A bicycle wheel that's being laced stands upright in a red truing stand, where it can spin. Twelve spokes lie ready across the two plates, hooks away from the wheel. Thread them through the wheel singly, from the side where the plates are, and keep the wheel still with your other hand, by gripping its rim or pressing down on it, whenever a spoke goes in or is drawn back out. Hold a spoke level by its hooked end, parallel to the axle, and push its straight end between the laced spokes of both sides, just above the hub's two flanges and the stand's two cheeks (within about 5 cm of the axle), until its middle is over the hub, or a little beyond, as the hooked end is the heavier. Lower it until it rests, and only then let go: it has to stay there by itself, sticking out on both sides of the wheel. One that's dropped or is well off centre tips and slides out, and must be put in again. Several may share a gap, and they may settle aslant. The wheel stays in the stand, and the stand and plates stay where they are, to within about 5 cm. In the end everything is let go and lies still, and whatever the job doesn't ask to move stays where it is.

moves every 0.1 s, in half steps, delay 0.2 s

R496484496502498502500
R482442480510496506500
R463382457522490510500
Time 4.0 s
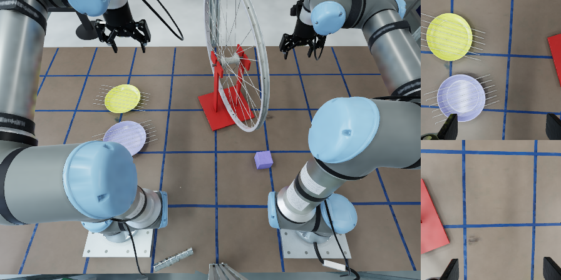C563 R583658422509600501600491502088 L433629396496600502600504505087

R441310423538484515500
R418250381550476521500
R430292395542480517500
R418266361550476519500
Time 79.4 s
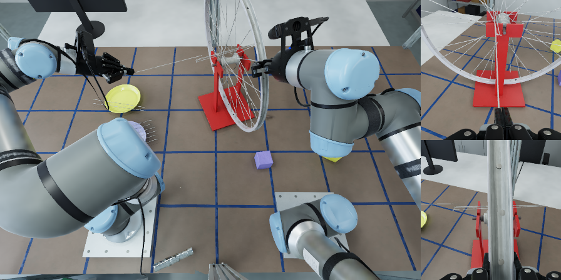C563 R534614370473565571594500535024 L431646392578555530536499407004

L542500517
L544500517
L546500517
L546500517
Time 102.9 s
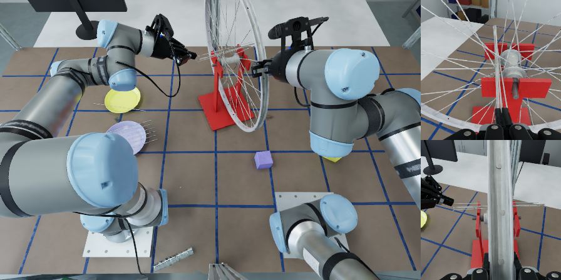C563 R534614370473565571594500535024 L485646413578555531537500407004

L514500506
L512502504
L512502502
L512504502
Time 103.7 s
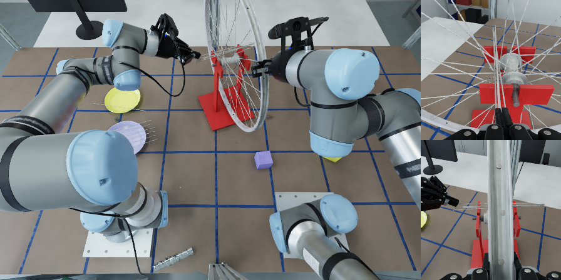C563 R534614370473565571594500535024 L488646414578554531537500407004

L508504500
L508504500
L508506500
L508506500
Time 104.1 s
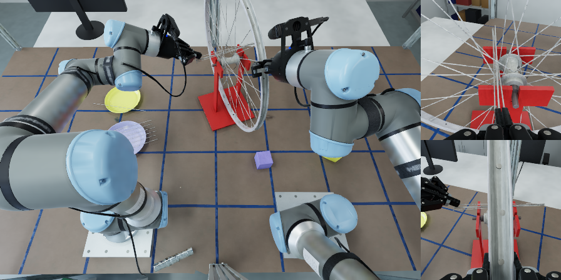C563 R534614370473565571594500535024 L489647414578554531537500407004

L508506500498500502495
L506508500
L506508500498500504496
L504508502498502504495
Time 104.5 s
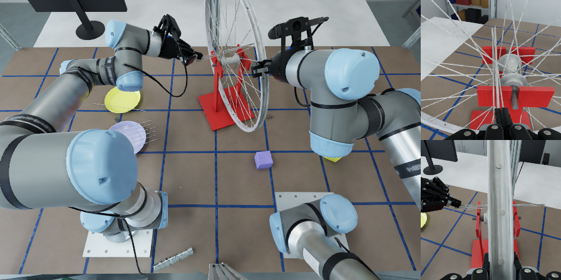C563 R534614370473565571594500535024 L490647413577555531537500407004

L504504502
hold
hold
hold
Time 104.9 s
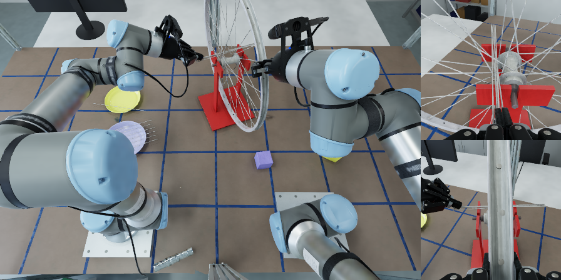C563 R534614370473565571594500535024 L490648414577556531537500407004

hold
hold
hold
L500500500500500502514
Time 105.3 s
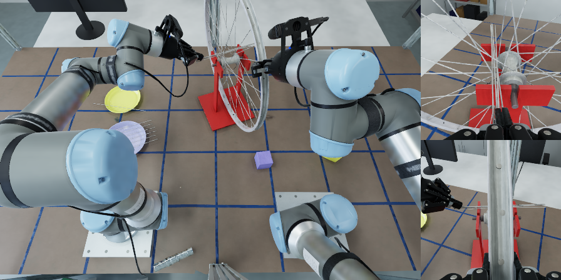C563 R534614370473565571594500535024 L490648414577556530537500407004

L500500500500498500509
L498488500500498500509
L498476500500498500509
L498464500
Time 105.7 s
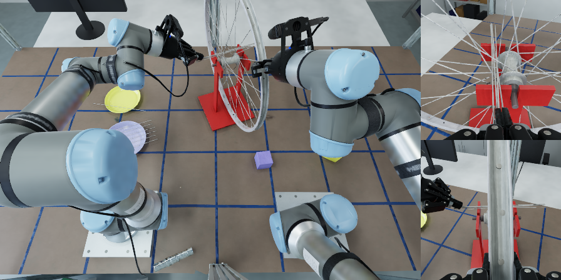C563 R534614370473565571594500535024 L490648414577557530537500407009

L500454498
L500450498
L500460498
L500470498
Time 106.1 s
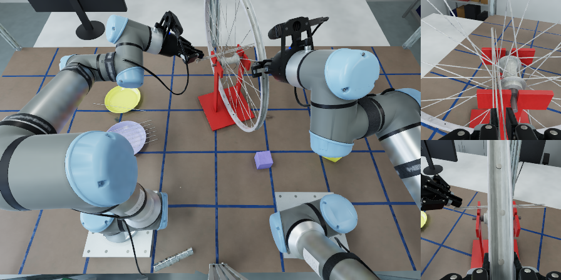C563 R534614370473565571594500535024 L490643414576557531537500407013

L500482500
L500490500
L500494500
L500496500
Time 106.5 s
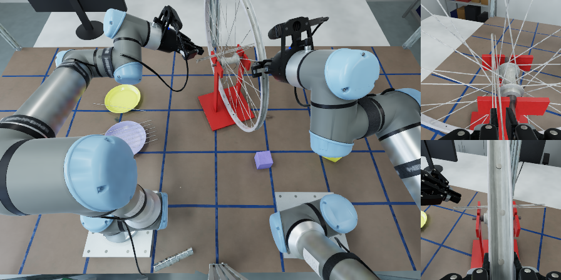C563 R534614370473565571594500535024 L490641414576557531537500407013

hold
hold
hold
L490506508500502502500
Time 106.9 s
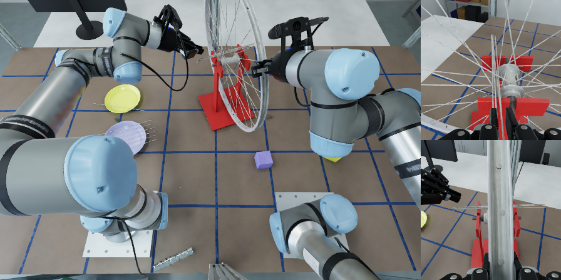C563 R534614370473565571594500535024 L490640414576557531537500407013

L466522531500502506500
L429548561498504512500
L383582596496504520500
L336612620494508524500
L294640633492512528500
L330616605494510522500
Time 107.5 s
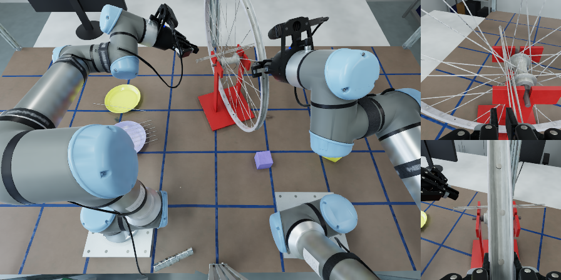C563 R534614370473565571594500535024 L481646422574561529536502407013

L307628599492514522500
L289638587490518520500
L329612565492516514500
L311622555490518512500
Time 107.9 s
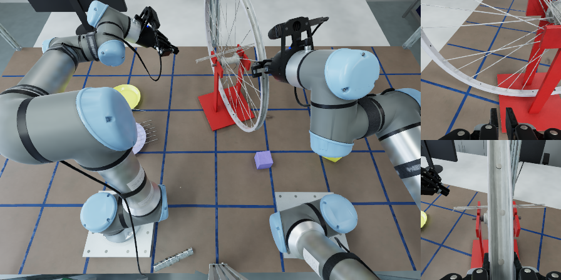C563 R534614370473565571594500535024 L455663437568570523530502405013

L307622541490520510500
L304624531490522506500
L318614521490520504500
L358590510492516502500
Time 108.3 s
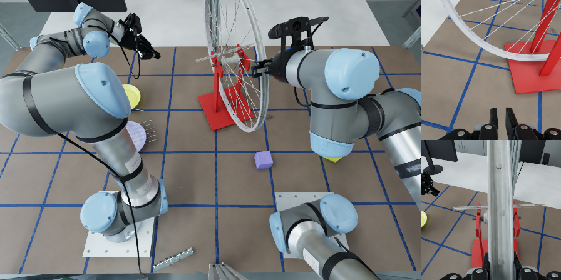C563 R534614370473565571594500535024 L436676442566574516523500403013

L404562503496512500500
L442538501498506500500
L470522500
L484512500
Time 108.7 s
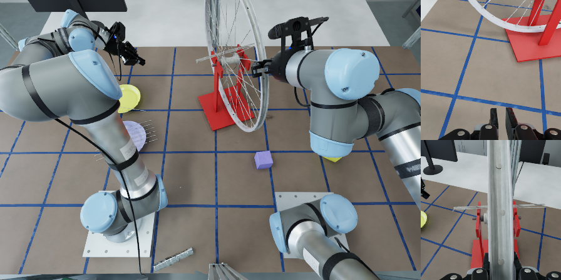C563 R534614370473565571594500535024 L420685443566574509517498401013

L492508500
L494506500
L496506500
L498504500
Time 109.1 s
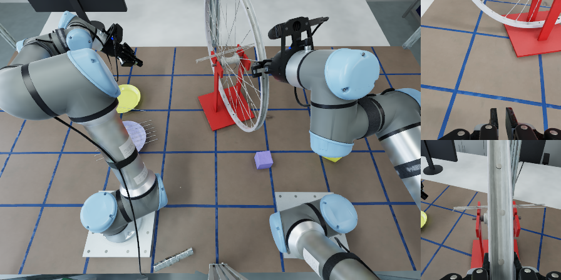C563 R534614370473565571594500535024 L418687444566574509516498401013

hold
hold
hold
L492504500498502500500
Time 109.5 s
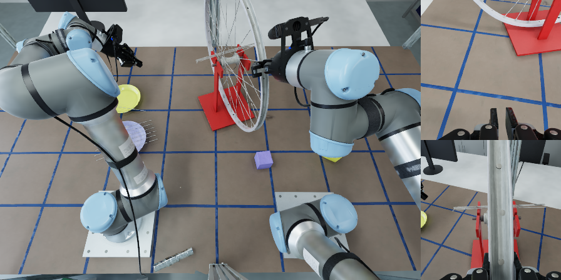C563 R534614370473565571594500535024 L418687443566574509516497401013

L464522499498506500500
L422546493496512498500
L376572486494518494500
L332598472494524490500
L297616455494528484500
L275628435496532478500
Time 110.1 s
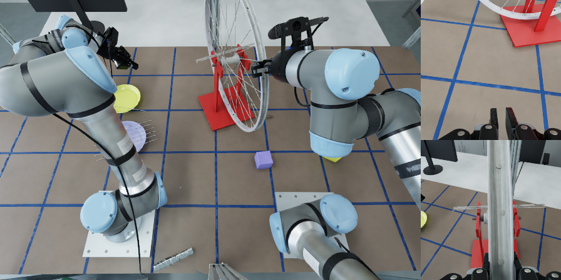C563 R534614370473565571594500535024 L407693443567574504511495401013

L323600443498526480500
L323600429500526476500
L327596417504526472500
L325596405505526466500
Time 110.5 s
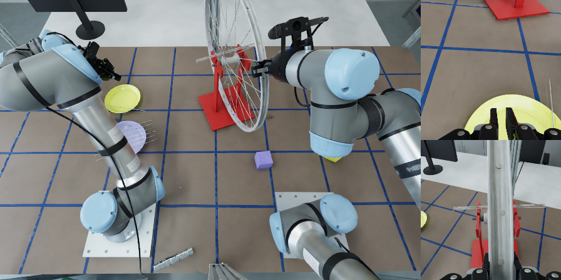C563 R534614370473565571594500535024 L383707436573568494498493400013

L332590398507524464500
L359576404509520466500
L395556424508516472500
L431536449506510482500
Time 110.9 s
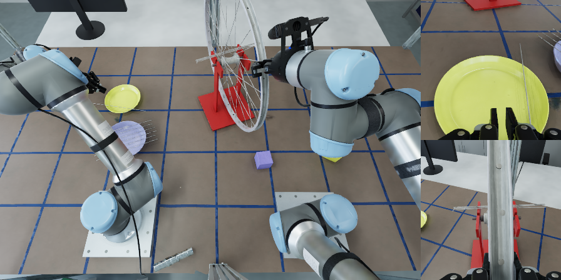C563 R534614370473565571594500535024 L362719425580558487487496401013

L462520469504506488500
L480510484502502494500
L492504492
L496502496
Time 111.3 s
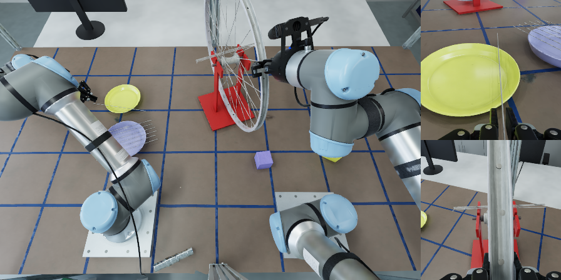C563 R534614370473565571594500535024 L354723419584552485483500401013

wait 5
L500510502
L500530500
L502540500
L502536500
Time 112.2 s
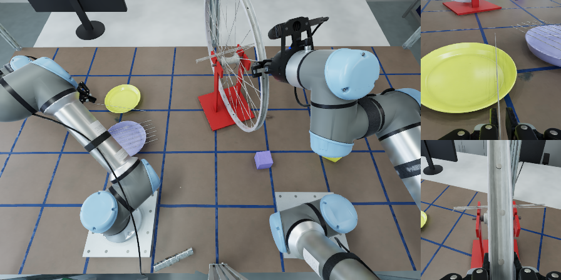C563 R534614370473565571594500535024 L354724418584552485483500401013

L502526500
L502514500
L502508500
L502504500
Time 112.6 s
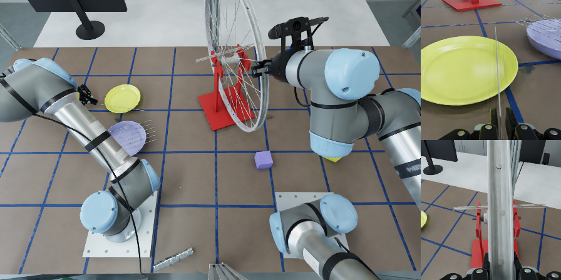C563 R534614370473565571594500535024 L354728418584552486483500401013

hold
hold
hold
L502500502500500500487
L502500502500500500487
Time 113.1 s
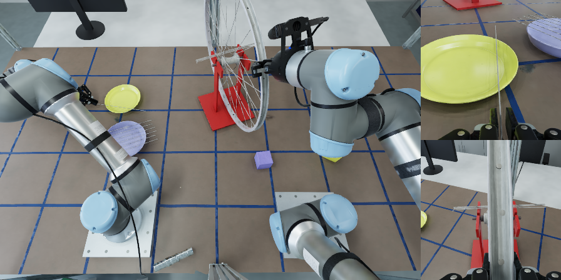C563 R534614370473565571594500535024 L354728418584552486483500401013

L500500502500502500487
hold
L500500502500500500495
L498498500
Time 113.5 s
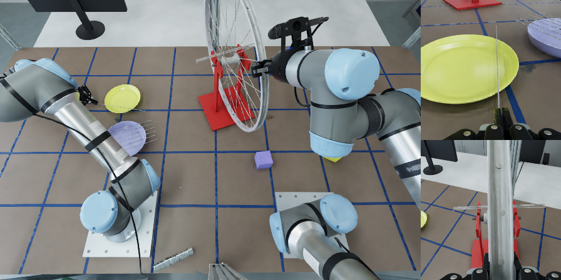C563 R534614370473565571594500535024 L354728419584552485483500401004

L498498500500500500495
hold
L502490500
L510464502500496502495
L526424502500490504495
L546376499500484506495
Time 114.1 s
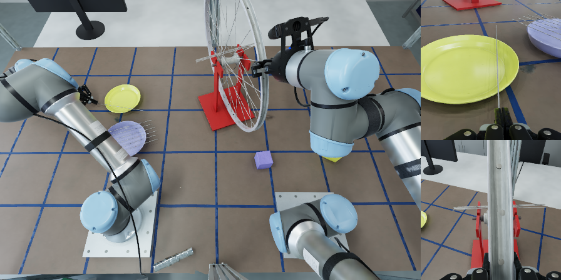C563 R534614370473565571594500535024 L354728419584552485483500402004

L570330495498476508496
L594292487498472508496
L618264476498466508496
L600312477500472506496
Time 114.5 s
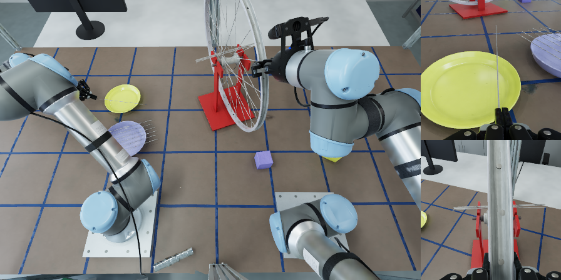C563 R534614370473565571594500535024 L361709418584554492492499400004

L617304464500470506496
L637300450500468504496
L663288434500464504496
L635334444500470502496
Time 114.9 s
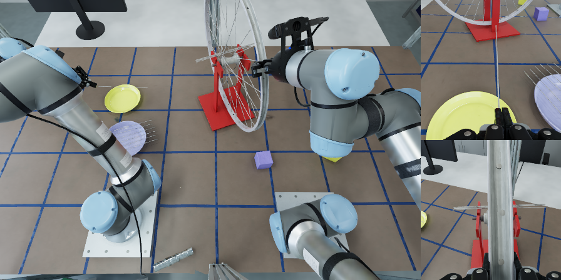C563 R534614370473565571594500535024 L375684415583556503505499400004

L651340432500468502496
L659352422502468500496
L673360409502466498496
L679372401502468498496
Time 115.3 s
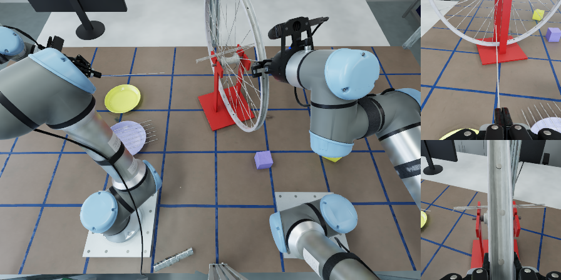C563 R534614370473565571594500535024 L391665408581557513516499401004

L673394403502470496496
L655418410502472496496
L627440424502478496496
L593460443502484496496
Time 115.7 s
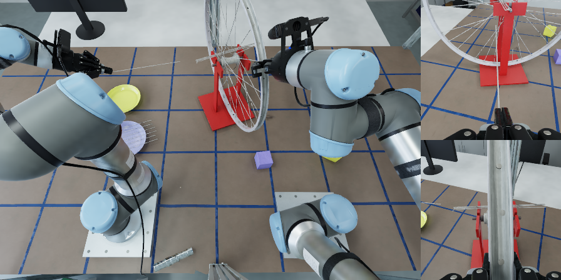C563 R534614370473565571594500535024 L411650397579556524529500404004

L561478463502490498496
L536488477502494498496
L520496488
L510498494
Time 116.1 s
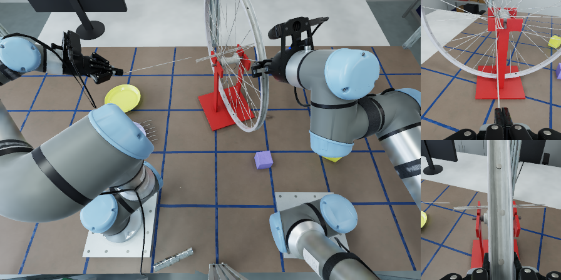C563 R534614370473565571594500535024 L422645390578555530535500406004

L506500496
hold
hold
hold
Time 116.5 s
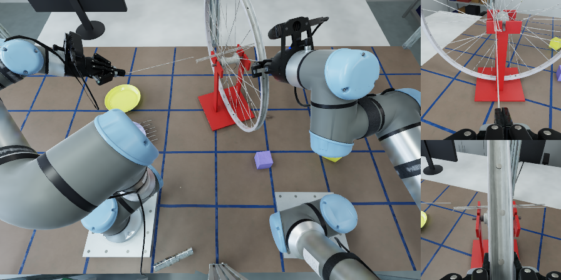C563 R534614370473565571594500535024 L423645390578554530536500407004

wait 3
L510500506
L522500510
L532500514
L542500513
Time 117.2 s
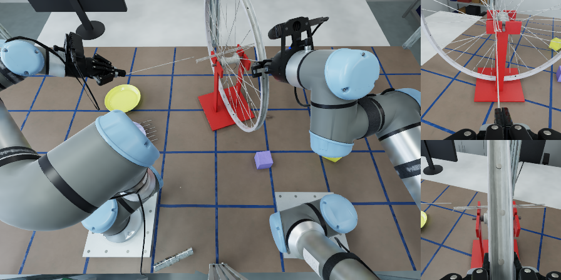C563 R534614370473565571594500535024 L424645390578554531536500407004

L544500515500498500496
L546500515
L548502515
L544502513
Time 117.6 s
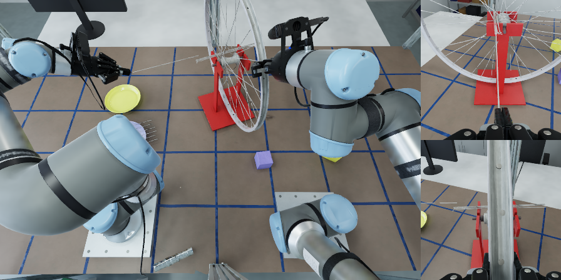C563 R534614370473565571594500535024 L429645392578554531537500407004

L544502513
L544502515
L544500515
L546500517
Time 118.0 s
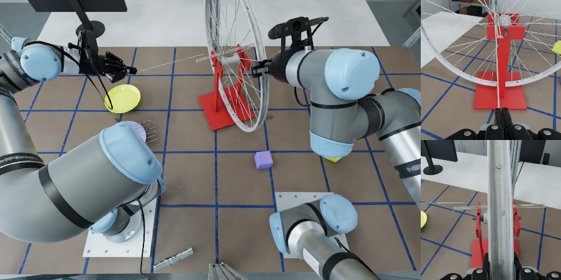C563 R534614370473565571594500535024 L434646393578554531537500407004

L546500517
L548502517
L548502517
L544502517
